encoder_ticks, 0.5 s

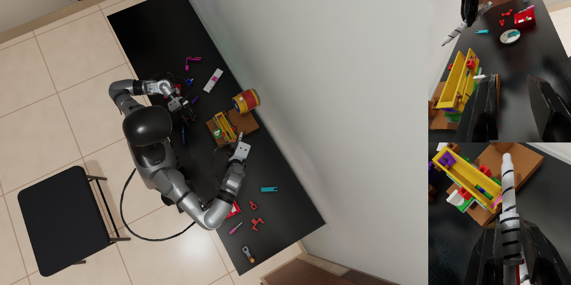R joints -53 -79 39 -18 94 47 8, 292 -107 154, 40 60 -70, 69 -70 -20, 18. L joints 20 69 18 -39 -37 -3 -54, 173 88 176, 20 -91 -36, -94 -9 -32, 28. Camera 87 -322 1257, 12 25 -96, 90 -44 0
1444,1144,2487,1841,3114,2584,2137,18,2275,2832,2252,1609,1628,2018,1436,28

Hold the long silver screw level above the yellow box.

1426,1165,2467,1815,3158,2617,2151,0,2203,2864,2209,1641,1652,1988,1401,27
